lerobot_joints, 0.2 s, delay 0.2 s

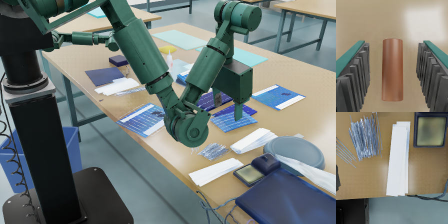R joints -77 63 114 -120 32 128 9, 430 -436 231, 21 4 -98, 2 -100 -4, 80. L joints 60 95 -80 -55 17 53 -32, 572 324 20, 58 0 -81, -1 -100 0, 33. Camera -124 -987 681, 45 73 -52, 85 -53 0
{"right_j1.pos": -76.5, "right_j2.pos": 62.8, "right_j3.pos": 114.1, "right_j4.pos": -120.0, "right_j5.pos": 31.6, "right_j6.pos": 128.0, "right_j7.pos": 8.5, "right_grip.pos": 100, "left_j1.pos": 60.3, "left_j2.pos": 95.0, "left_j3.pos": -80.4, "left_j4.pos": -55.3, "left_j5.pos": 17.1, "left_j6.pos": 53.5, "left_j7.pos": -32.4, "left_grip.pos": 41}

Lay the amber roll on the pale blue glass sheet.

{"right_j1.pos": -76.5, "right_j2.pos": 62.8, "right_j3.pos": 114.1, "right_j4.pos": -120.0, "right_j5.pos": 31.6, "right_j6.pos": 128.0, "right_j7.pos": 8.5, "right_grip.pos": 99, "left_j1.pos": 60.2, "left_j2.pos": 95.0, "left_j3.pos": -80.4, "left_j4.pos": -55.3, "left_j5.pos": 16.9, "left_j6.pos": 53.6, "left_j7.pos": -32.4, "left_grip.pos": 13}
